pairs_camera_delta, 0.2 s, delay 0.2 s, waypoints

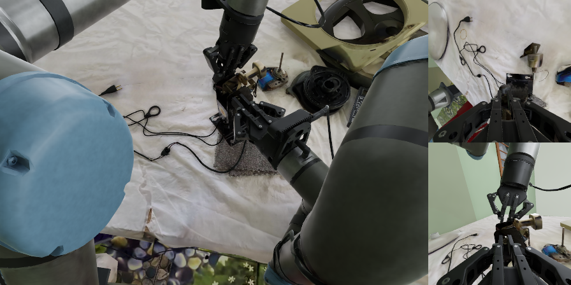R 57 -90 696, -54 -70 48, 84 -43 32, 14. L 19 -148 722, -23 63 74, 81 -29 51, 15. Camera 742, -7 -43 -90

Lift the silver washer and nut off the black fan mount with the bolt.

R: position x=+1 y=+0 z=+0 rotation rx=+34.8 ry=+44.5 rz=-30.7 grip=-14 | L: position x=+1 y=+1 z=-1 rotation rx=-0.2 ry=+0.1 rz=+0.0 grip=-15
